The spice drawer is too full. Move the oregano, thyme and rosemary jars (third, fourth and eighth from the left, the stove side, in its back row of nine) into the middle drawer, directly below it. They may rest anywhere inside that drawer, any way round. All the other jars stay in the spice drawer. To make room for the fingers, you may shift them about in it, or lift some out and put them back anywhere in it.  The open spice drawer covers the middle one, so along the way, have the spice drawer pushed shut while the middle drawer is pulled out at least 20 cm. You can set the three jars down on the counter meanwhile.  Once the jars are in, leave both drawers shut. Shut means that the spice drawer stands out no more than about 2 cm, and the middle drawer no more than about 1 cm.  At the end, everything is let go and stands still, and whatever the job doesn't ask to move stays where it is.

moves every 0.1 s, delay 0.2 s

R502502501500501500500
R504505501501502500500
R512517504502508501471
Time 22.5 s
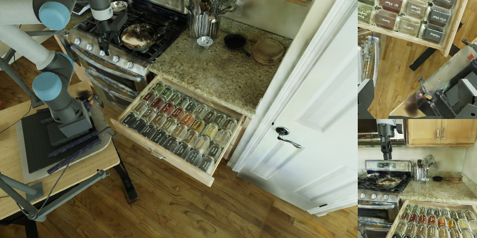C558 R426659443496600500473499404085

R520528506503513501471
R533547509505522502471
R543562512507529503490
R552575515509535504486
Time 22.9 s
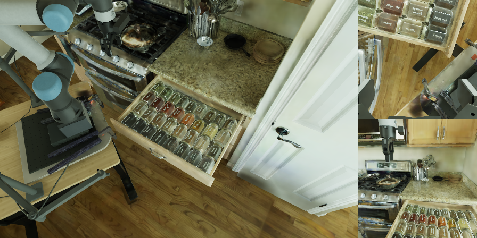C558 R429662443496600502468500405078

R558583517510539504500
R561588518511541505500
R563591518511542505500
R563593518511543505500
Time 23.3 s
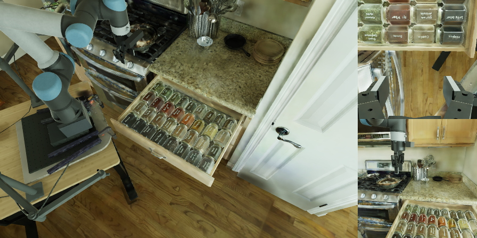C558 R441678447496599509444505417056

R564593518511543505500
R564594518511543505500
R564594518511543505500
R563594518511543505500
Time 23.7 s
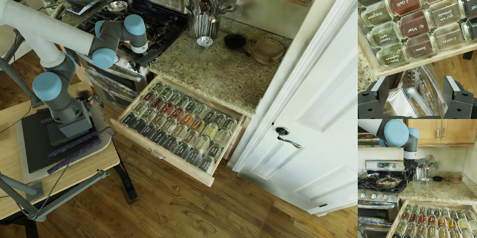C558 R459702452498598521416510447056

R563594518511543505500
R564593518511544504500
R565592518511544504500
R565592518511544504500
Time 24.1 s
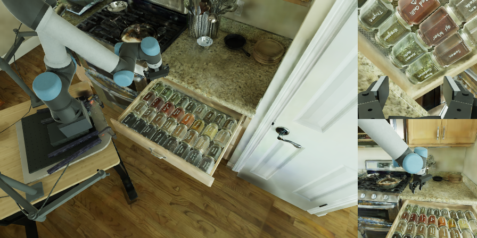C558 R473721456503596529403510476056

R565592519511543504500
R564591519511542504500
R562589519511541504500
R555580517510536504500
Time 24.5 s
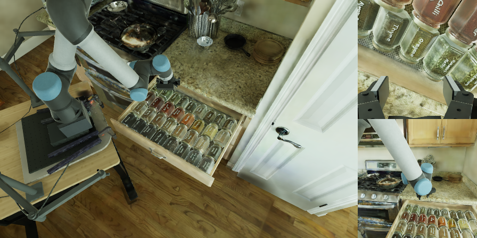C558 R492745461513593535402507518056

R547570515509532504500
R534553511506524503500
R523538508504517502500
R513524506503510501500
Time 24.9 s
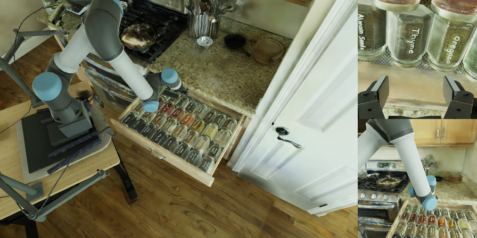C558 R505763464521590537411502546056

R507514504501506501500
R502508502
R500505502
R499503501
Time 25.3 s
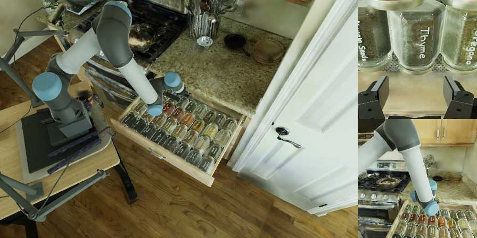C558 R509768465524590537415500553056

R498502501
R498502501
R499501501
hold
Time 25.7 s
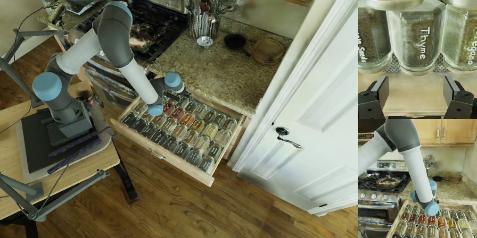C558 R509769466524590537416500554056

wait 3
R502506502
R503511505
R506519509
R508525512
R509528514
R509529514
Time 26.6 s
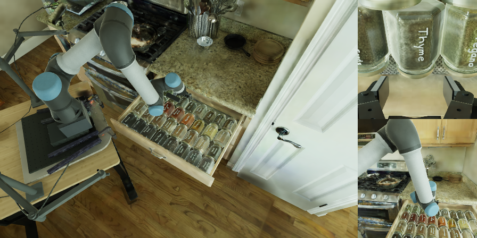C558 R509772467523590537416500554056

R508526512
R506522510
R505519508
R505517507
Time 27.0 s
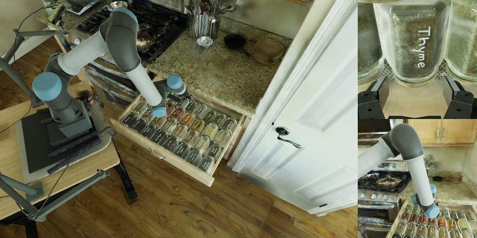C558 R511779470523590537416500554056

R505515506
R505514506
R503510505
R502507503
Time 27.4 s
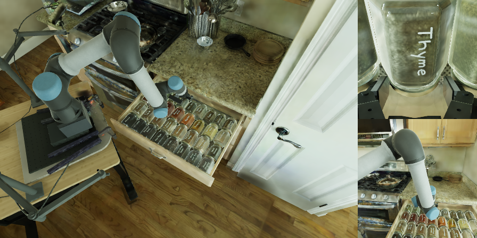C558 R512783472523590537416500554056

R501504502501499500460
R500502500501499500460
R499502500500499500460
hold
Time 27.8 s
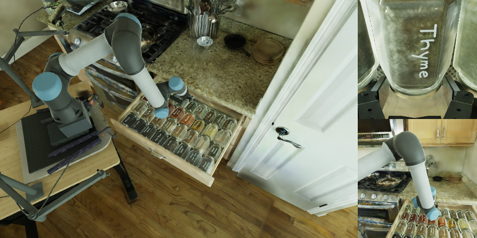C558 R513784473524590537416500554056

R499502499500500500460
R499502499500500500460
R499501499500500500460
R499501499
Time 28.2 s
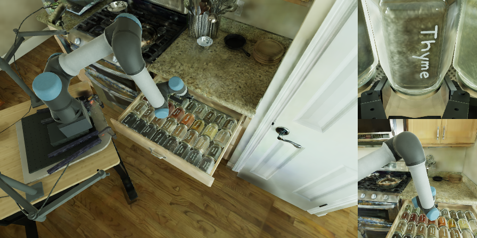C558 R513784473524590537416500554051

R499501499
R499501499
R499501499
R499501499
R499501499
R499501499
R499501499
R499500498
R498498498
R498489497
R497480496
R498468496
R499457497
R501452497
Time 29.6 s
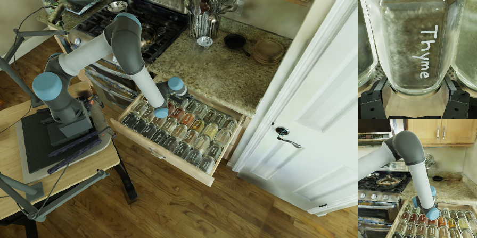C558 R512783473523590537415500553051

R501450497
R499451493
R496452488
R494446483
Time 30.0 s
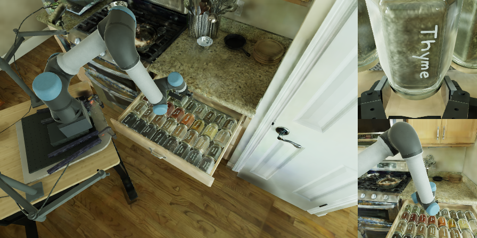C558 R512774472523590537415499553051

R492439479
R496425481
R499413484
R510408497
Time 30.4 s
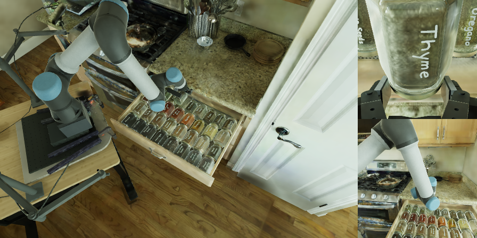C558 R510760468523590537415499553051

R519408510
R532423530
R543437548
R550458562
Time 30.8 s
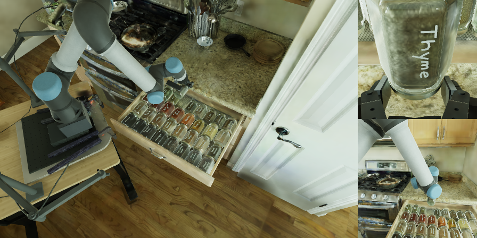C558 R511743468523590537415499553051

R554474571
R550491570
R545504566
R534517551
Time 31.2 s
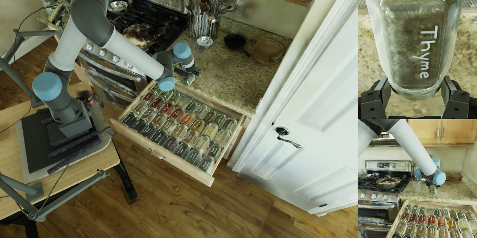C558 R524732483523590537415500553051

R525526538
R516531524
R509533514
R506529508
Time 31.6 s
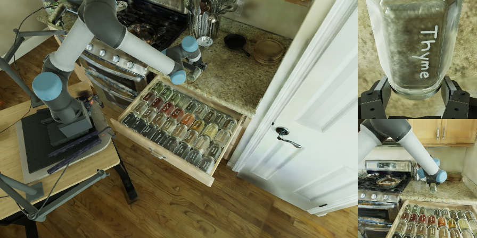C558 R531736493523590537415500553051

R504525505
R503518503
R502512503
R502506502
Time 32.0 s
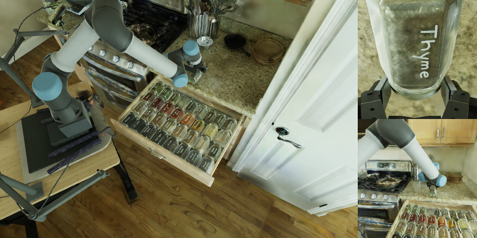C558 R532744496523590537415500553051

R502502502
R502498502500500500534
R501498502500500500534
R501498502500500500534
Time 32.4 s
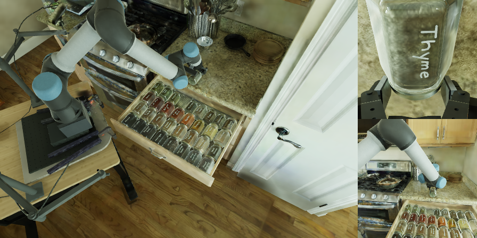C558 R533746496523590537415500553051

R500498501500500500534
R500498501500500500527
R500499500500500500513
hold
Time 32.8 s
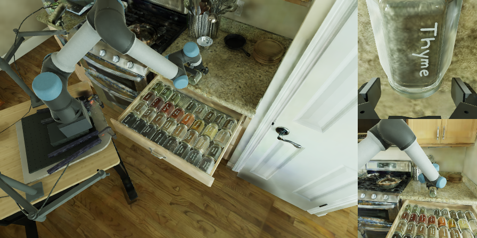C558 R533746496523590537415500553085

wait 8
R499495498
R498491497
R494478489
R489466482
R479462467
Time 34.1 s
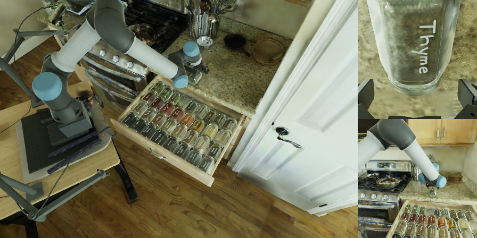C558 R533745496523590537415500553085

R470461453
R459470437
R451479425
R441493423
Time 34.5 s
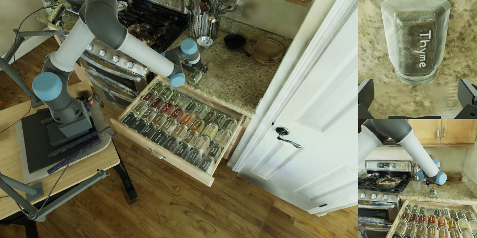C558 R528735488523590537415500553085

R433504425
R428523440498501501500
R425538454497501502500
R435559473491501506500
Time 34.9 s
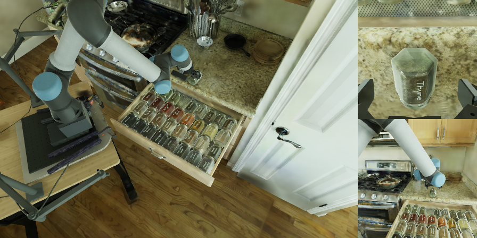C558 R516733472523590537415500553085

R445576488487500509500
R458584498483500511500
R467590506481500513500
R476575507484500511500
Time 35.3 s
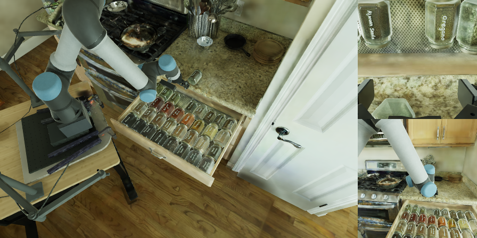C558 R500745463520593531416500554085

R484559507487500509500
R490539505491500506500
R494524503495500504500
R496514502497500502500
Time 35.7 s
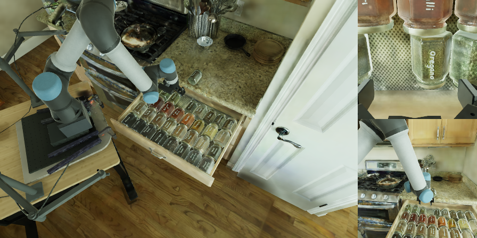C558 R494763464512598518416500554085

R497508501
R497506501
R498504501
R498504501
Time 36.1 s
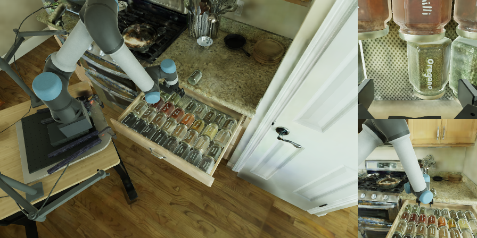C558 R493766465510598515416500554085

R499502501
hold
hold
hold
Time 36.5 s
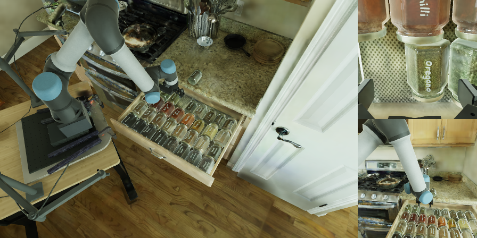C558 R493767465509598515416500554085

hold
R502506502
R504514505
R505523506
R505531508
R504533506
R503533505
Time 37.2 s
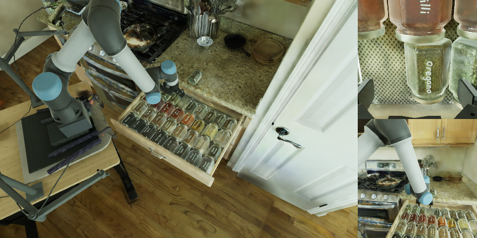C558 R494771466509598515416500554085

R502529503
R501525502
R502520500
R503516498
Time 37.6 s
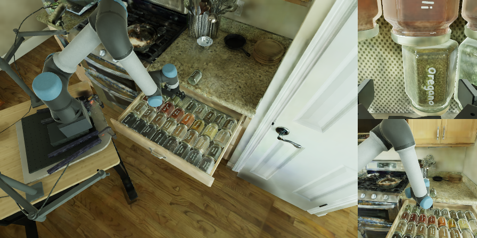C558 R495779467509598515416500554085

R505512497
R506510496
R506510495
R506511495
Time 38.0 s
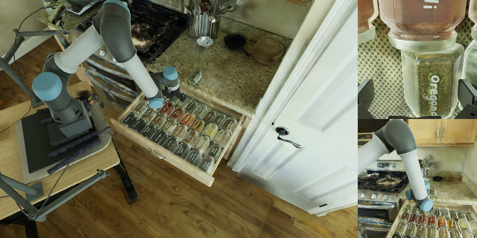C558 R495782467509598515416500554085

R505513495
R504514496
R503514496
R502513497
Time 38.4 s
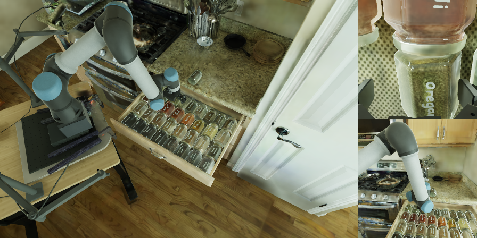C558 R496785467509598515416500554085

R502510497
R501507497
R501503498500500500460
R501501498500500500460
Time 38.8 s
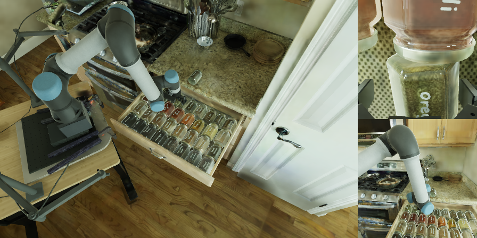C558 R497788467509598515416500554085

R501500498500500500460
R501500498
R501500498500500500460
R500500498500500500460
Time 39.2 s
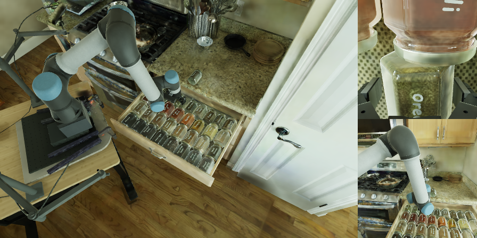C558 R497788466509598515416500554067

R500500499500500500460
R500500499500500500460
hold
R499497500
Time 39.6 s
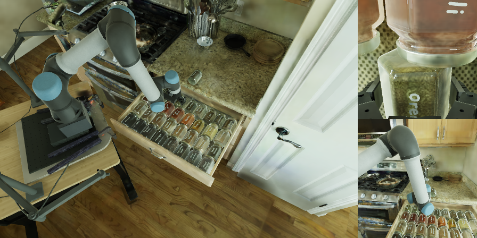C558 R497788466510598515416500554063

R499495500
R498482499
R498469498
R499453498
R499442499
R496432495
R492426491
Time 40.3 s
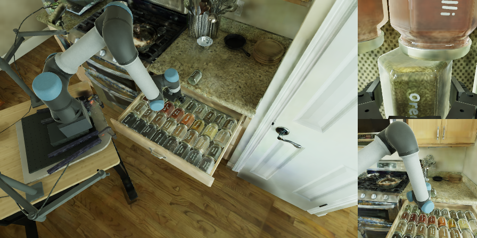C558 R497781465509599515416500554063

R485418486
R478412483
R478406494
R479402505
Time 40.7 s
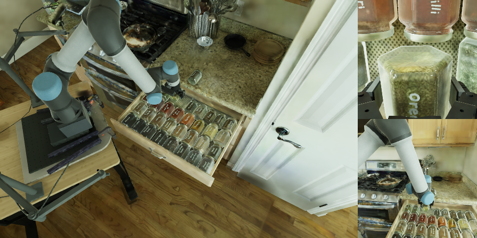C558 R494763463509599515416500554063

R490413531
R500424554
R513447572
R525465584
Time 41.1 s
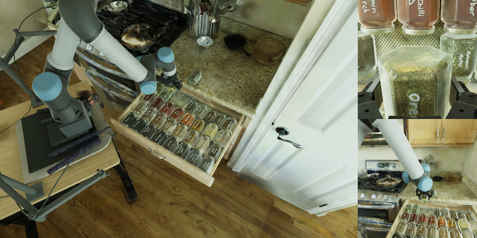C558 R491744464509598515416500554063

R532483585
R536497583
R530513567
R524525552
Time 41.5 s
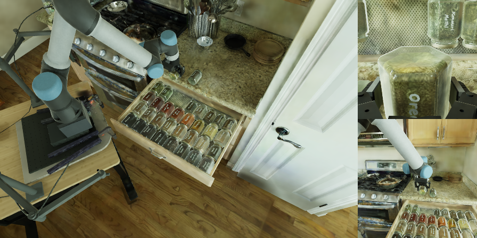C558 R496735482509598515416500554063

R515533535
R509538522
R505535513
R502531508
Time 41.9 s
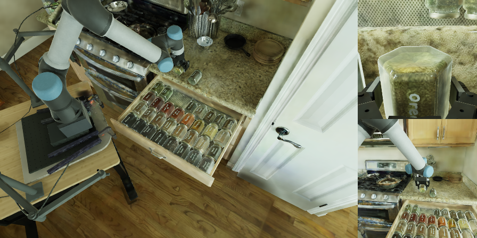C558 R502739495509598515416500554063

R501523505
R500516504
R500509503
R500505503
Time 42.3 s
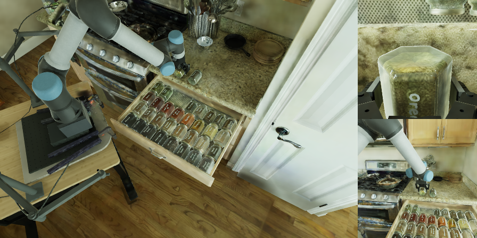C558 R503747497509598515416500554063

R500501503500500500523
R500499503500500500523
R500499502500500500523
R500499502500500500523
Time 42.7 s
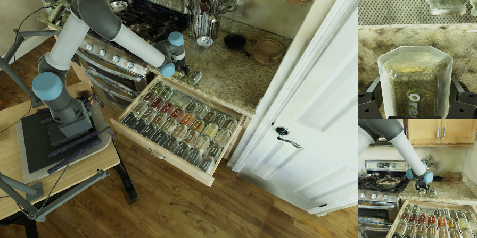C558 R503749497509598515416500554063

R500499501500500500517
hold
hold
hold
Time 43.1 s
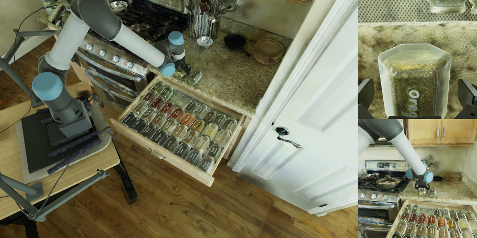C558 R503749498509598515416500554085

hold
R499496498
R498492497
R495477491
R491462485
R484453472
R477449460
R475461443
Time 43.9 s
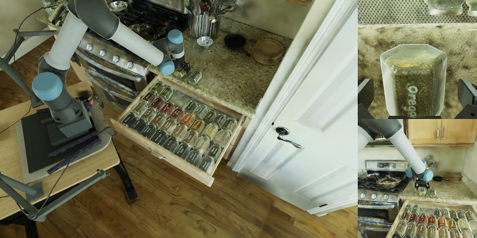C558 R502743496509599515416500554085

R475474429
R491493417
R506508410
R528520411500500500472
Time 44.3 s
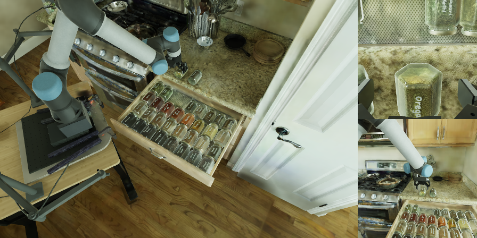C558 R496735482509599514416500554085

R544528414500500500472
R560534422500500500472
R572539429
R580541435501500500487
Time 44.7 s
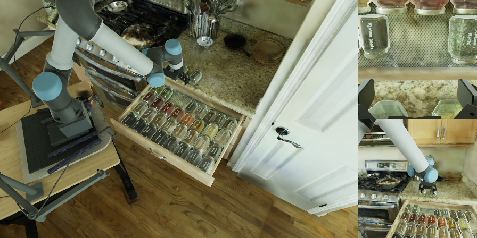C558 R502738464509599514416500554078

R585543439
R588544442
R589544443
R590545444
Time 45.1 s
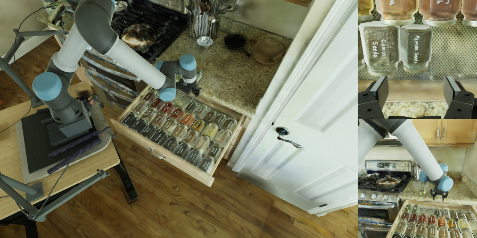C558 R520748448509598515416500554057

R590545444
R585543446
R581541449
R563533459
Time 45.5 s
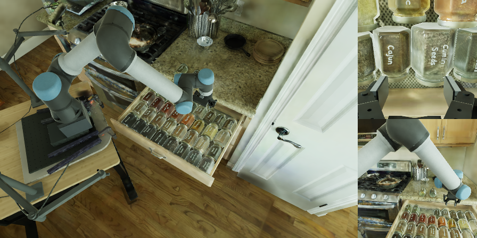C558 R545759434509598515416500554057

R547525469
R529517479
R516510487
R508506492
